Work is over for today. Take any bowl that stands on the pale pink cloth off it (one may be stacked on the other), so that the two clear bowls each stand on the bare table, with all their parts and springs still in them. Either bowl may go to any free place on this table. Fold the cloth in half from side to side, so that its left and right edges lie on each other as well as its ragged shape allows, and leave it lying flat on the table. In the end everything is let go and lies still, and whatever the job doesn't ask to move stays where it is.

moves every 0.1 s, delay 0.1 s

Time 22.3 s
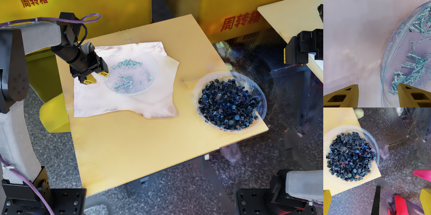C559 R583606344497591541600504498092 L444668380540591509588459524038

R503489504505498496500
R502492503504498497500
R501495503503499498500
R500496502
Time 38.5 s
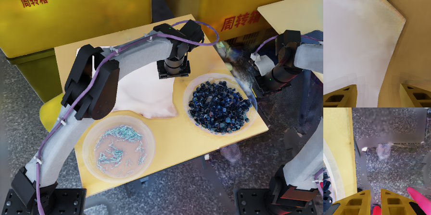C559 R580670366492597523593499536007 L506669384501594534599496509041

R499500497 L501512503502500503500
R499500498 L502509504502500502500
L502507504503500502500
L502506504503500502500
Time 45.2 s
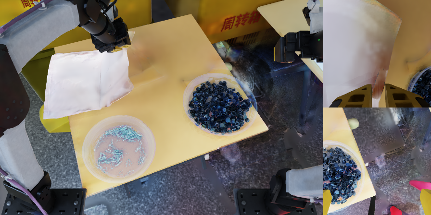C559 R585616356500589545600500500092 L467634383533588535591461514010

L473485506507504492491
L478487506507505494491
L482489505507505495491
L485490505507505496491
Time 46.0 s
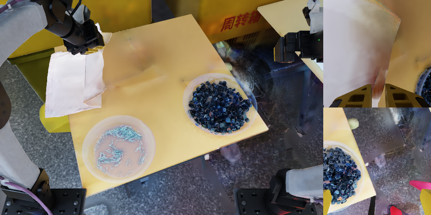C559 R585616356500589545600500500092 L449635383538586534589456514010

L495488507507503497491
L495489506507503498491
L495489507507503498491
L497489506507502498491
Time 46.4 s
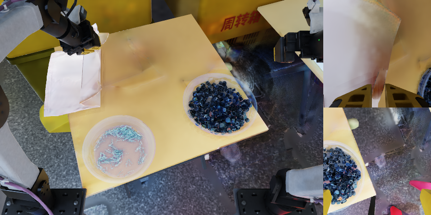C559 R585616356500589545600500500092 L447635383538586534589456513010

L500489505506502498491
L502488505506502497491
L503487505507502497491
L503487506507502497491
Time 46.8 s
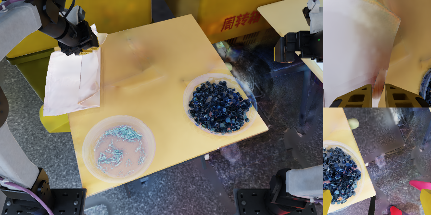C559 R585616356500589545600500500092 L446636383538586534589456512010

L503487506506502497491
L503488506506502498491
L502491505505501499491
L501493504504501499491
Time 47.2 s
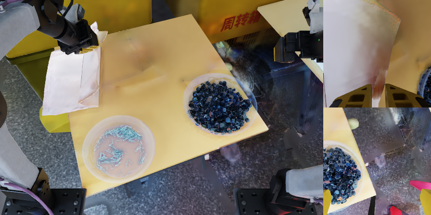C559 R585616356500589545600500500092 L446634383540584537588454510010

L501496503
hold
hold
hold
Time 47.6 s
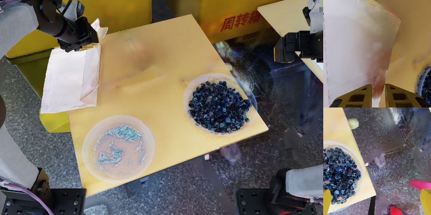C559 R585616356500589545600500500092 L446632384541583539588453507010

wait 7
L510499501
L521497502499499499491
L534495504
L545493507
L541495510
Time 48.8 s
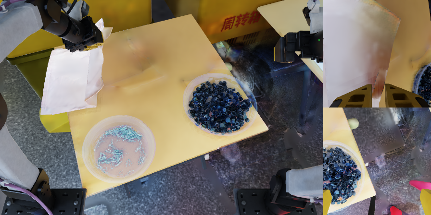C559 R585616356500589545600500500092 L452631384543582538587452506009

L538502511499496504491
L537507512499495506491
L534508512499495507491
L535512510499495509491
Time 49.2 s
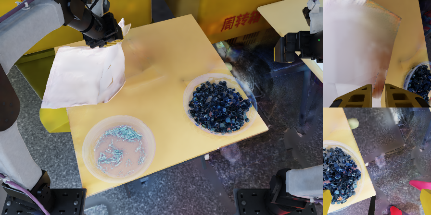C559 R585616356500589545600500500092 L466630385542582538588453504009

L534516509498494511491
L529518507498494511491
L529525504497495513491
L526530503497494514491
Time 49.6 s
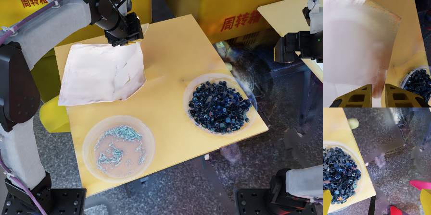C559 R585616356500589545600500500092 L479632388538584539591458503009

L523530503497494514491
L522535502497495514491
L520537501497495515491
L517535501497495514491
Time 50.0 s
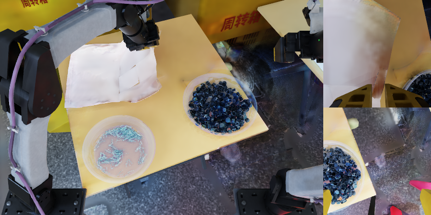C559 R585616356500589545600500500092 L490639389530587538594466504009

L516540500497495515491
L514543499497495516491
L511541499498495516491
L508545497498495516491
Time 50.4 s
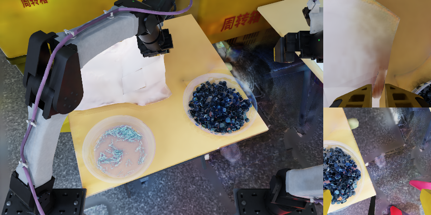C559 R585616356500589545600500500092 L498649391522590537597475504009

L505543496498495516491
L501536496498495514491
L499533496499495513491
L496530495499496512491
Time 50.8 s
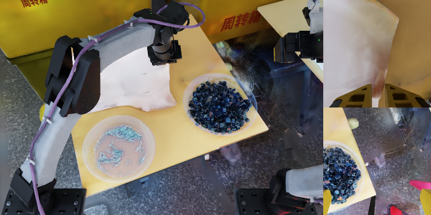C559 R585616356500589545600500500092 L502659390514592536598483505009

L496529496499496512491
L496526497499496511491
L496524497499496510491
L495521495499496510491
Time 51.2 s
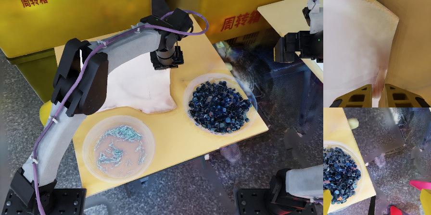C559 R585616356500589545600500500092 L503665390509593536599488506009

L495520495499497510491
L494521495499497510491
L494522494499497510491
L494522494499497510491
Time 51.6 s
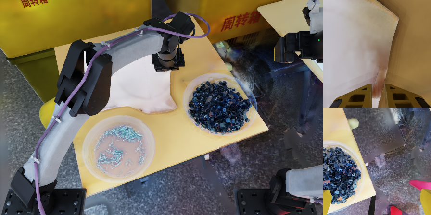C559 R585616356500589545600500500092 L503667391507593536599490506009

L494519494499497509491
L494517495499497508491
L494514495499497508491
L494513496499497508491
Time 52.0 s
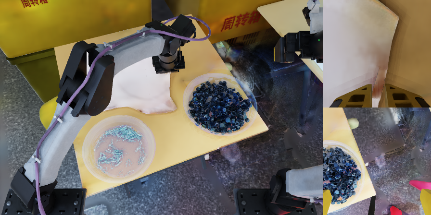C559 R585616356500589545600500500092 L503669390506593536599492506009

L494513496499497507491
L493514495499497508491
L493513494499498507491
L494509495499498505491
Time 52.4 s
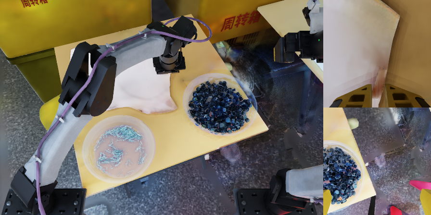C559 R585616356500589545600500500092 L503671390503593536600494507009

L496503498500499503491
L497500500
hold
hold
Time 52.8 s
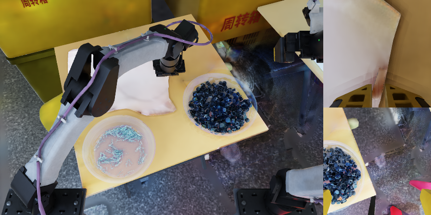C559 R585616356500589545600500500092 L502672389499593536600498509009

hold
hold
L500500500500500500519
L500500500500500500519
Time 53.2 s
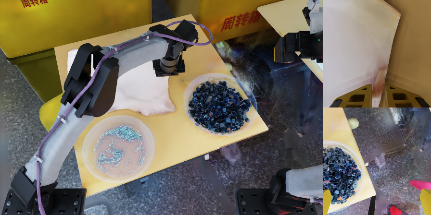C559 R585616356500589545600500500092 L502672389499593536600498509010

L500500500500500500516
hold
hold
hold
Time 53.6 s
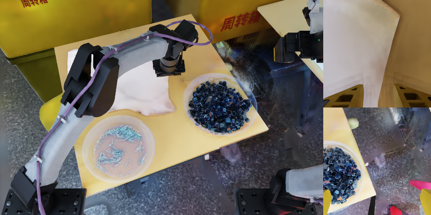C559 R585616356500589545600500500092 L502672389499593536600498509027

L500489498500500500508
L500479496500500500508
L493460493500500499508
L486442491502500499500
L473442491503499499500
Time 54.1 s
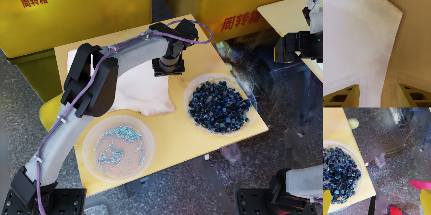C559 R585616356500589545600500500092 L501670388497594534600500509037

L462444494505499498500
L455457495505499499500
L464473502505499499500
L466479507507500498500
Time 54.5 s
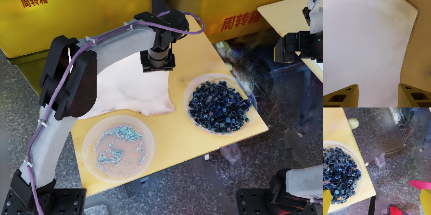C559 R585616356500589545600500500092 L491659383495594533599502511038

L468479507508501497500
L462474504509501497500
L473470510510501495500
L473470511511501495500
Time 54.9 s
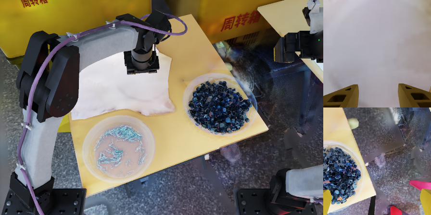C559 R585616356500589545600500500092 L478659381492594533599505513038

L471475509511502496500
L461480504509501497500
L470480507509501497500
L471479509510501496500
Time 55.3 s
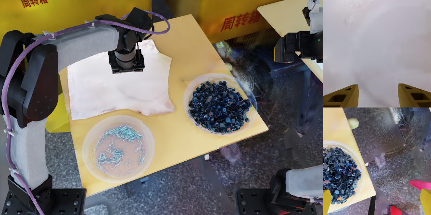C559 R585616356500589545600500500092 L467656380491593535599504514038

L471481507510502496500
L462485503510502497500
L471483506509502497500
L473485507510502496500
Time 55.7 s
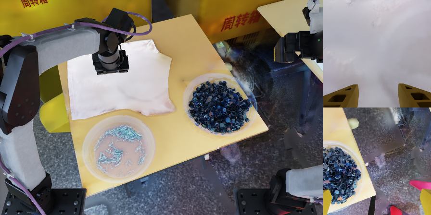C559 R585617356500589545600500500092 L455656379489592537599505516038

L473487507510503496500
L465492502510503496500
L474489505509503496500
L476489507510503495500
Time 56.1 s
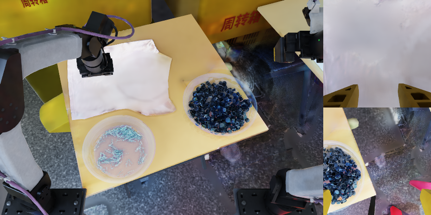C559 R585617356500589545600500500092 L443658378487591539598506518038

L477491507511504495500
L469495503510504495500
L476492505510503496500
L477491508511504496500
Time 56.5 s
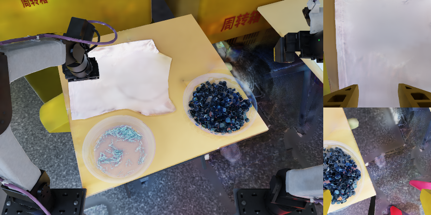C559 R585617356500589545600500500092 L432660376486591540598506520038

L477492508512505496500
L470496505512505496500
L476492507511504496500
L485496510511505497500
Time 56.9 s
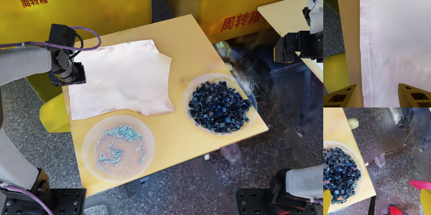C559 R585617356500589545600500500092 L421664375485590542597506522038

L494499512512506497500
L495504509511505496500
L494505508510504496500
L495501511509504497500
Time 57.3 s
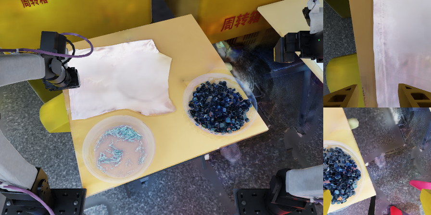C559 R585617356500589545600500500092 L416667374486589544598505521038

L500502512509504497500
L503504511507504497500
L504507508506504497500
L504507506505504497500
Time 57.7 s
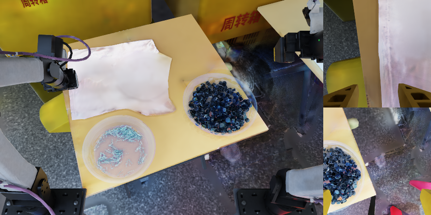C559 R585617356500589545600500500092 L415669375486587547598505521038

L503506506506504497500
L503505507506504496500
L503504507506503496500
L503501507505503497500
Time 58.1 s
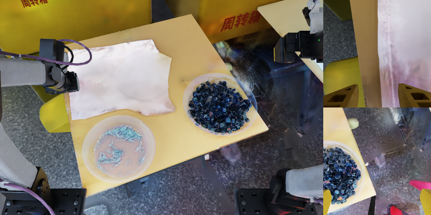C559 R585617356500589545600500500092 L415672375486587547598505520038

L504499506505503497500
L504497506505503497500
L504497506505503497500
L504497506505503497500
L504497506505503497500
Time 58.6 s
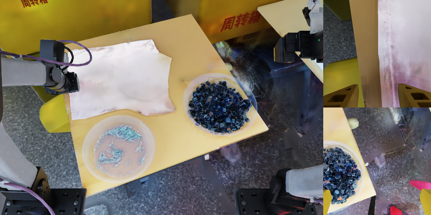C559 R585617356500589545600500500092 L415673375486587547598504520038

L503497505504503497500
L502497504504502498500
L501497503503501499500
L501497502
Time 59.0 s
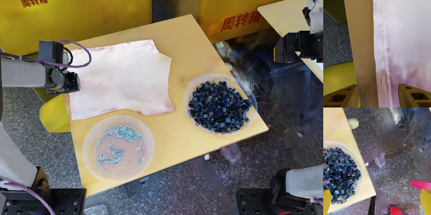C559 R585617356500589545600500500092 L415673376489586550598502518038

L500496502
L500497501
L500497501
L500497501
L500497500
L500497500
L500497500
L500497500
L500498500
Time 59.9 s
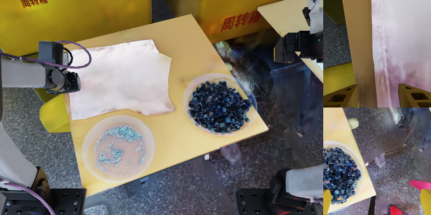C559 R585617356500589545600500500092 L416673377490585551598501518038

hold
hold
hold
L499500500500500500462
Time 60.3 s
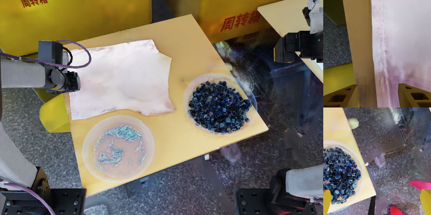C559 R585617356500589545600500500092 L416672377490585552598501518038

L499500500500500500462
L500500500500500500484
L499500500500500500492
L499500500500500500492
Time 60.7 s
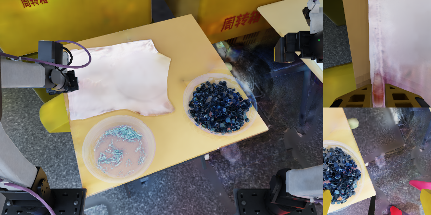C559 R585617356500589545600500500092 L416672377490585552598501518009

L500500500500500500492
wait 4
L501489500499500502492
L502477500499500504492
L509456501498500508492
L514439504498500512492
